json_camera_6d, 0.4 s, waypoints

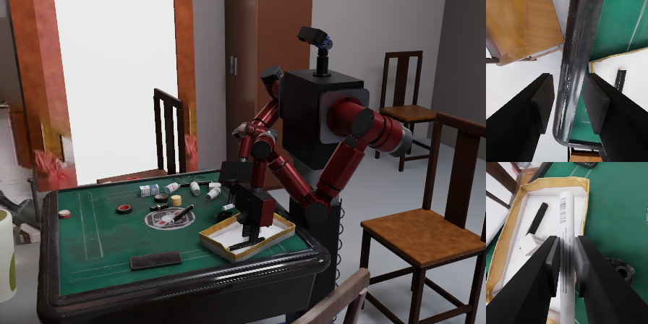R -33 144 1762, -20 95 -23, -80 -2 59, 14. L 22 225 1499, -12 95 28, -50 -30 81, 30. Camera 850, 0 -94 -34
{"right": {"position": [-0.033, 0.144, 1.762], "rotation": [-0.561, -0.300, -0.772, -0.804, -0.025, 0.594], "gripper": 0.014}, "left": {"position": [0.022, 0.225, 1.499], "rotation": [-0.860, 0.042, -0.509, -0.496, -0.303, 0.814], "gripper": 0.030}}

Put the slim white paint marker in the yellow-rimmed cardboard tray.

{"right": {"position": [-0.032, 0.205, 1.713], "rotation": [-0.413, -0.368, -0.833, -0.900, 0.028, 0.435], "gripper": 0.000}, "left": {"position": [0.022, 0.225, 1.498], "rotation": [-0.860, 0.041, -0.509, -0.496, -0.303, 0.813], "gripper": 0.030}}
